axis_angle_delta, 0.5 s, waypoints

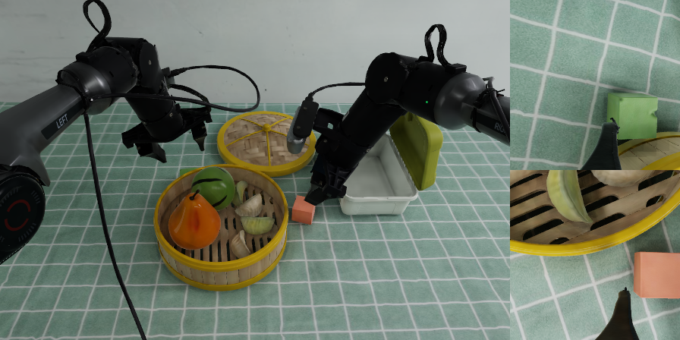R 442 -84 89, 15 32 -94, 95 -29 5, 62. L 526 148 95, 34 -15 -93, 20 -95 23, 64. Camera 14 27 513, 74 -2 -68, -2 -100 1

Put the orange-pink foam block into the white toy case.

right position: 0.4 -0.2 0.0; rotation: -0.08 -0.83 -0.54 1.6; gripper: 6.2
left position: 0.0 -0.1 0.0; rotation: -0.88 -0.47 0.06 0.3; gripper: 6.3
